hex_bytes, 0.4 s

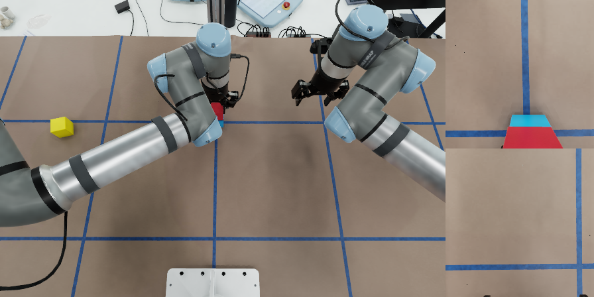R 285 670 406, 0 100 0, 100 0 -1, 88. L -17 721 410, 0 100 0, 100 0 0, 51. Camera 800, 1 94 35, 100 -1 0

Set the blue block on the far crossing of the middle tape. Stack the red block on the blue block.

8017FC7FD8008008000148008057FE800800800014
